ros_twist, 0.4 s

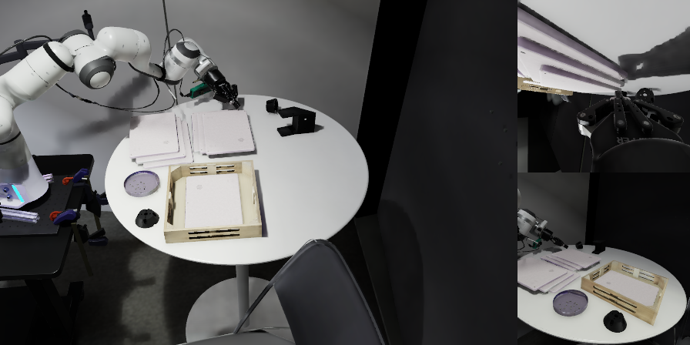R 744 341 46, 64 -59 -50, 63 77 -10, 2. Camera 828 -1202 1006, 0 76 -65, 100 0 0

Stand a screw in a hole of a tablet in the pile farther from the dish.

twist: {linear: {x: 0.001, y: 0.000, z: -0.002}, angular: {x: 0.01, y: 0.00, z: 0.00}}
gripper: {position: 0.001}
